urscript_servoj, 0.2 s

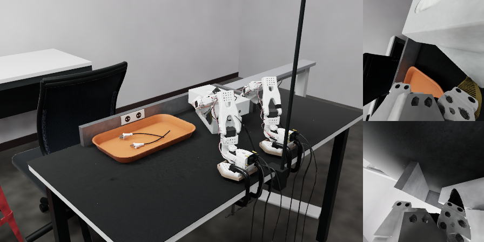R joints 35 30 -7 22 122, 286 -305 58, 58 -40 -71, 21 92 -34, 62. L joints 24 23 4 5 -143, 311 -37 82, 77 -36 -53, -64 -32 -70, 76. Camera -653 949 636, 67 -62 -40, -68 -73 0
servoj([0.6190, 0.5289, -0.1195, 0.3858, 2.1283]) # right
rq_move(113) # right
servoj([0.4159, 0.3972, 0.0725, 0.0930, -2.5017]) # left
rq_move(81) # left

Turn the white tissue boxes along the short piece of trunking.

servoj([0.6581, 0.4283, -0.0780, 0.5810, 2.1996]) # right
servoj([0.4172, 0.3965, 0.0737, 0.0928, -2.5017]) # left
rq_move(82) # left
